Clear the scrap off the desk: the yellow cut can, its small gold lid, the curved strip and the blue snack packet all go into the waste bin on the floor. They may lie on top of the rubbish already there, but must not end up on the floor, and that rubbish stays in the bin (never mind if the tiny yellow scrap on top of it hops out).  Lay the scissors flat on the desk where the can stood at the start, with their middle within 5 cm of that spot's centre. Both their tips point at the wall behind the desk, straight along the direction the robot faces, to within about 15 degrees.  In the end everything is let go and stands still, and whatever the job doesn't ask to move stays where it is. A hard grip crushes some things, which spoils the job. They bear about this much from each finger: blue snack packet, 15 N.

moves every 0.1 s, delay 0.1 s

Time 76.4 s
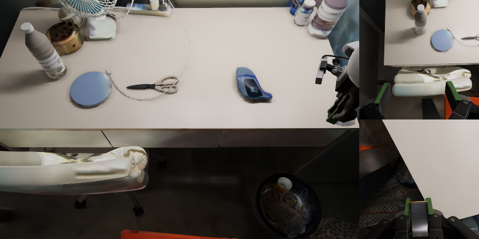C562 R610661333493599490536512593029e607515255 L391578317499586550600501501090e412537166

R519496454499486499490
R519496455500486499490
R514496468501490499490
R515499469501489499490
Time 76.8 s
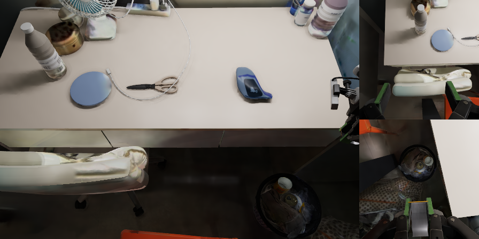C562 R615662318495599487523514596029e604512248 L391578317499586550600501501090e412537166

R515503469501488499490
R517508465500486500490
R514506474501489500490
R513514479501492499490
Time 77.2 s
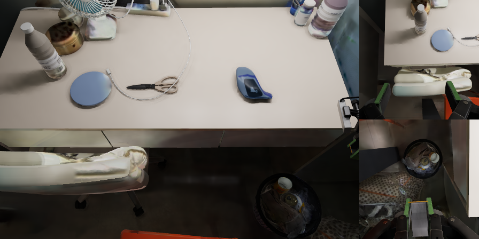C562 R619665308496599485511515598029e603511244 L391578317499586550600501501090e412537166

R511523483501494499490
R512532483501494499490
R509528489500495499490
R505536495
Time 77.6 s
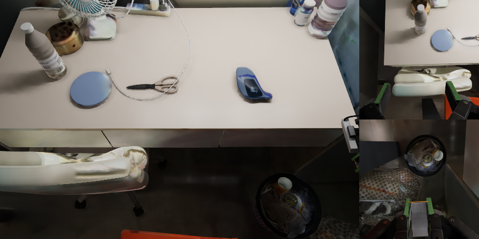C562 R623671301498599487506513599029e605512246 L391578317499586550600501501090e412537166

R503543502
R501551506
R499544507
R498548509498502502490
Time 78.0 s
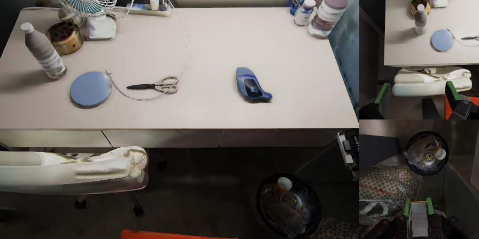C562 R624681299499599488503512599029e613516255 L391578317499586550600501501090e412537166

R498550512
R499554512
R499546511
R500550509
